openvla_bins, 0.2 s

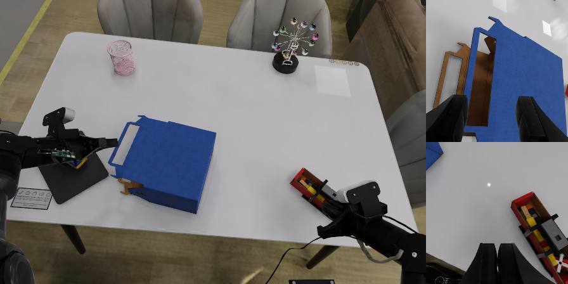R 269 149 652, -30 -17 94, 93 -26 25, 0. L -265 7 698, 50 -8 86, 85 -15 -51, 40. Camera 814, 9 -51 -86

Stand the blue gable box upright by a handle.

128 128 128 127 128 127 0 121 129 134 134 130 121 115
